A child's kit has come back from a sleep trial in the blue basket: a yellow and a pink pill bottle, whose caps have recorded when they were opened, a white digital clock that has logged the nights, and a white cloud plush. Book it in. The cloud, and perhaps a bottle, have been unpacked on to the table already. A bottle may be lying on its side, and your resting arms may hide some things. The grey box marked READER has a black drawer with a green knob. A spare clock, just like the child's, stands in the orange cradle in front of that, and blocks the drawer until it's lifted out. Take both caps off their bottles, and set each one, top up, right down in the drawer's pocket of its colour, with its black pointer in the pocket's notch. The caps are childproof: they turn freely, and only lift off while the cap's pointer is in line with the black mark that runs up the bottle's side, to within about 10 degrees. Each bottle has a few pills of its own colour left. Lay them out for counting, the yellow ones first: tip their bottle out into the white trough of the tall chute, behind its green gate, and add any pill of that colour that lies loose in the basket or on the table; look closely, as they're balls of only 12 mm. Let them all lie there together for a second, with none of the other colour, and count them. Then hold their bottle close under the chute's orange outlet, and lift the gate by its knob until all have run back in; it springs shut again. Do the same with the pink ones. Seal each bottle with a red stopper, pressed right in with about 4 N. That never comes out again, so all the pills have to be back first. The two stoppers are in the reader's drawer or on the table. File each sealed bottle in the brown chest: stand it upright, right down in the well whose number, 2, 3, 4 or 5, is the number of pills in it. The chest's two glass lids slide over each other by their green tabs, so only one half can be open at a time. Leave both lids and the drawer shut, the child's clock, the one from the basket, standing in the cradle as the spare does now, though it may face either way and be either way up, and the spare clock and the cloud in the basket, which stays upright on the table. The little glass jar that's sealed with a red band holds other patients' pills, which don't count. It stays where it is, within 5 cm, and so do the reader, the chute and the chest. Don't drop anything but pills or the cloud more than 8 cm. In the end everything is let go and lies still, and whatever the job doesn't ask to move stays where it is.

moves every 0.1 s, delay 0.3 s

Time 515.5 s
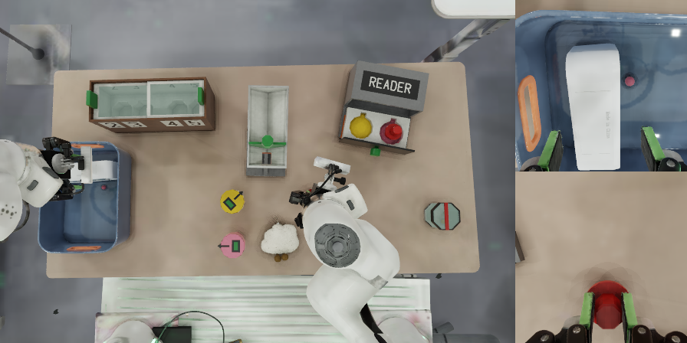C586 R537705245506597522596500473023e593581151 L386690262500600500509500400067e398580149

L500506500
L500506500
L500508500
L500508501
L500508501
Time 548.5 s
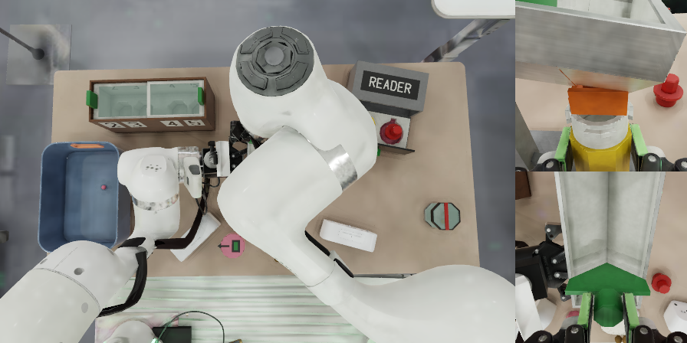C586 R505653274500600499600500498025e577600181 L508694269596528507507499400047e420596179

hold
hold
hold
hold
R500506500 L483500498
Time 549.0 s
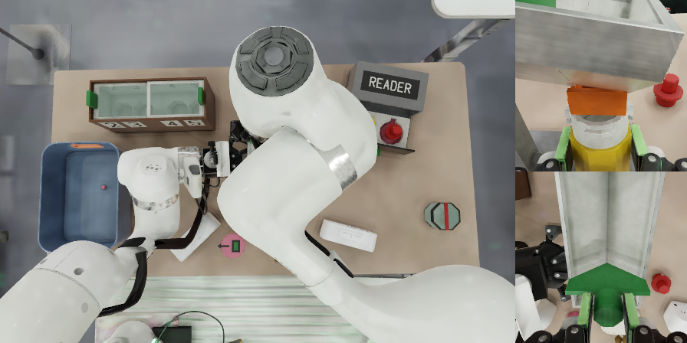C586 R505653275500600499600500498025e577600181 L508694269596528507507499400047e420596178

R500512500 L466500496
R500516500 L477496476500508498490
R501514499 L502492459499517495490
R501507498 L527496450499521495490
R501502498 L532499451499521494490
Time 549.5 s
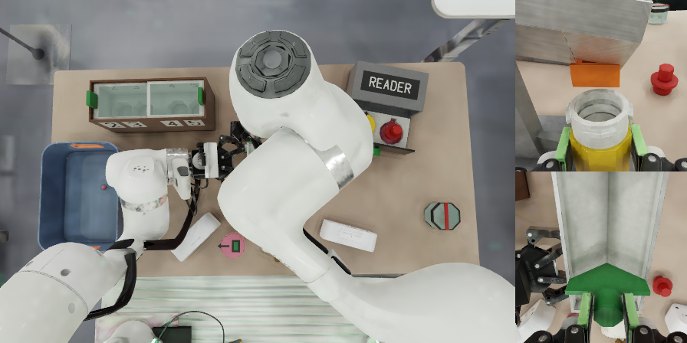C586 R505656275500600499600500498025e577600181 L500694267596528506506500400047e418595178

R501499498500501500519 L523513467499514496490
R501499498500501500519 L512528484499508498490
R501499498500501500519 L502521495500503499490
R501500496499500500512 L501505499
R506484498 L500495502
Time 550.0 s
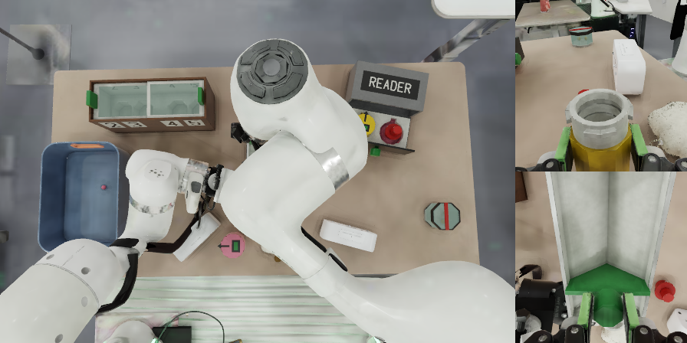C586 R505659275500600500600500497028e578599181 L511696245595519476476499403047e419597180

R512467500500501500500
R536479504502502499500 L499503499
R556506507504503499500
R566529510505504499500
R562527507505504500500
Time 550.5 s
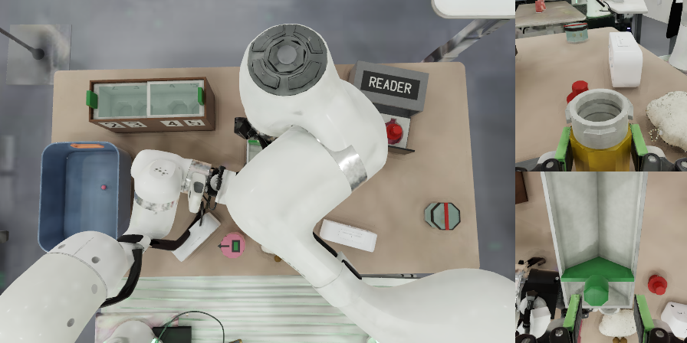C586 R510650276500600501600500496044e580597179 L511699244595518474474500403047e420599183

R558525506505504499500
R560526508506504500500
R561526508506504500500
R559526507505504500500
R559525507505503499500
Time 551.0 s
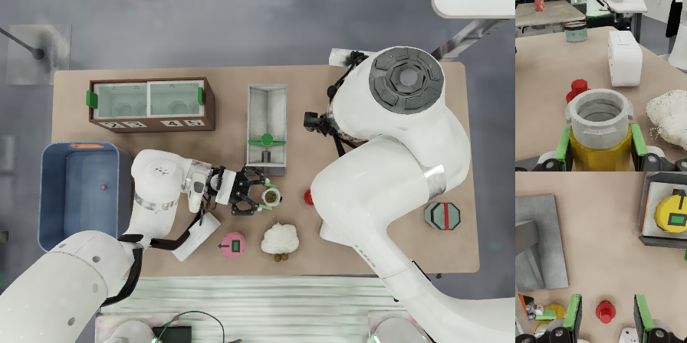C586 R543662281503600509599498488044e592586167 L511699244595518474474500404047e420599183

R560526509505503500500
R559526508505504500500
R559525509505504500500
R540530506504502500500
R524535504503501500500
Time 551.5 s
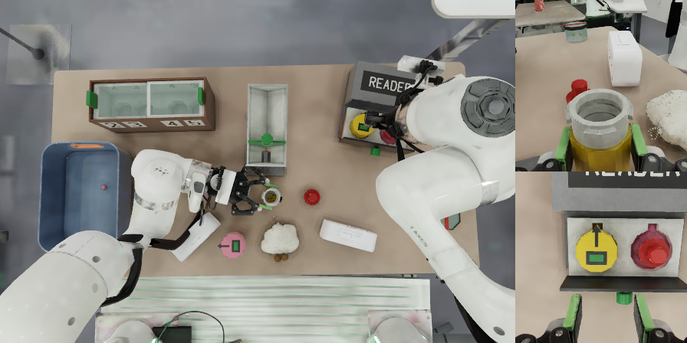C586 R577675287504598518598499480044e599583162 L511699244595518474474499404047e420599183

R505523502
R502506502
R499494500
R498498499
hold
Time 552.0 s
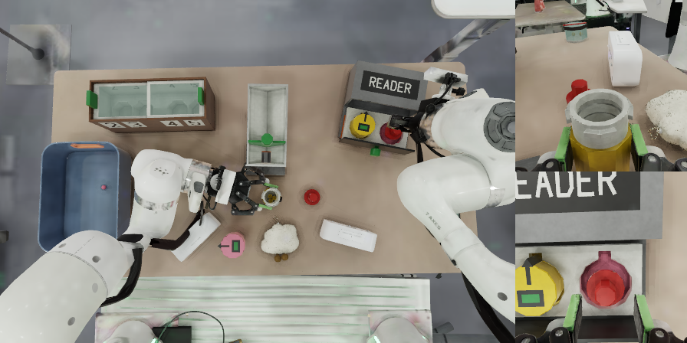C586 R592689289505597524597501477044e602584164 L511699244595518474474499404047e420599183

hold
hold
hold
hold
L500503500
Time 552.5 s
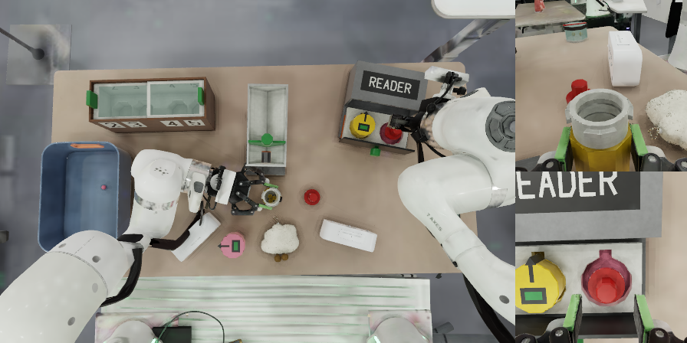C586 R592688289505597523597501477044e602584163 L511699244595518474474499404047e420600183

L500506500
L501506500
L501506500
L501506500
L500506500
L500505500
L500500500
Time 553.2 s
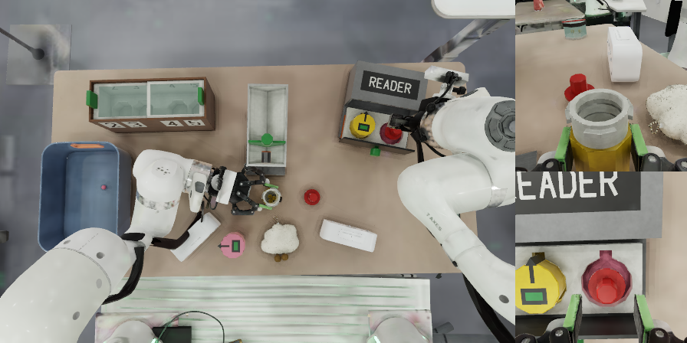C586 R592688289505597523597501477044e602584164 L511701244595518474473499404047e420601184

hold
hold
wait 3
R500510500
R500517500
R499520500
